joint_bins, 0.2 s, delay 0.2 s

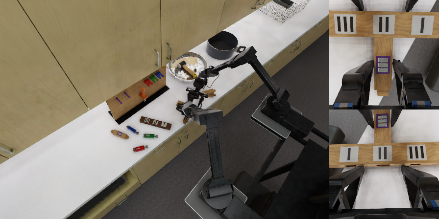R joints 3 59 -4 -130 -62 40, 414 -139 21, -21 67 -71, 96 29 -1, 64. L joints -37 51 -2 -23 27 55, 388 -49 20, 9 -30 -95, -96 -29 0, 32. Camera 85 525 1132, 35 -39 -86, -75 -67 0

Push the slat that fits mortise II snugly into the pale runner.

128 128 128 128 129 128 255 128 128 128 128 128 128 165
